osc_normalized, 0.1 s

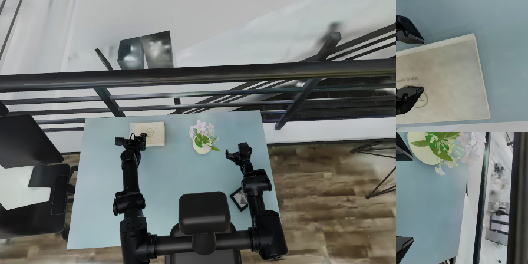R 455 -228 151, 80 11 -58, 15 -99 1, 107. L 571 327 39, 41 -9 -91, 89 -19 42, 69. Camera 56 7 1416, 37 -2 -93, -7 -100 -1

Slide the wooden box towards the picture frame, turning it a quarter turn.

[0.000, 0.000, 0.000, 0.000, 0.000, 0.000, -1.00, -0.007, 0.001, -0.009, 0.000, 0.000, 0.000, -0.30]
